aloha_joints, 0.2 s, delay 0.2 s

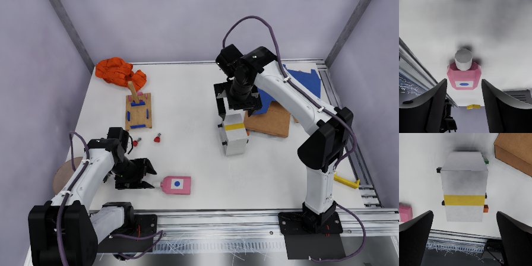R joints 37 115 119 -82 7 27, 322 -69 189, 25 4 -97, 15 -99 0, 84. L joints -1 63 35 -63 14 -87, 142 228 62, -1 -24 -97, 100 -5 0, 47. Camera -137 47 855, 50 1 -86, -1 -100 -2
[-0.011, 1.104, 0.614, -1.098, 0.237, -1.526, 0.56, 0.638, 2.009, 2.084, -1.430, 0.124, 0.469, 1.00]

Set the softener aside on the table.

[-0.033, 1.140, 0.480, -0.872, 0.227, -1.556, 0.55, 0.646, 1.977, 1.922, -1.259, 0.131, 0.476, 1.00]
